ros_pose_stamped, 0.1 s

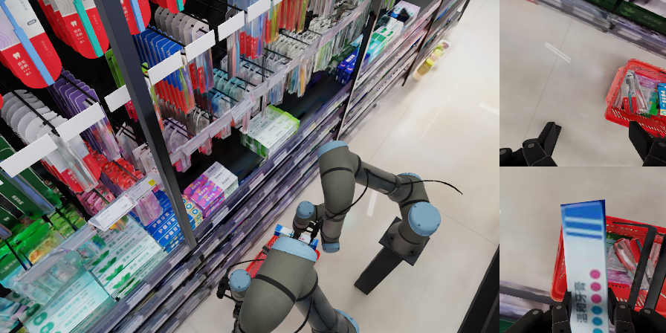R 410 -175 390, 0 0 -100, -25 97 0, 44. L 380 287 531, 0 0 -100, 39 -92 0, 88. Camera 112 540 2054, 38 -43 -82, -75 -66 0
right_pose: {position: {x: 0.4105, y: -0.1747, z: 0.3895}, orientation: {x: 0.128, y: -0.992, z: 0.001, w: 0.001}}
right_gripper: {position: 0.0437}
left_pose: {position: {x: 0.3803, y: 0.2873, z: 0.5310}, orientation: {x: -0.980, y: -0.201, z: -0.002, w: 0.002}}
left_gripper: {position: 0.0876}

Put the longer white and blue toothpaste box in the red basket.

right_pose: {position: {x: 0.4117, y: -0.1739, z: 0.3746}, orientation: {x: 0.134, y: -0.991, z: 0.000, w: 0.000}}
right_gripper: {position: 0.0036}
left_pose: {position: {x: 0.3803, y: 0.2873, z: 0.5310}, orientation: {x: -0.979, y: -0.202, z: -0.002, w: 0.002}}
left_gripper: {position: 0.0872}
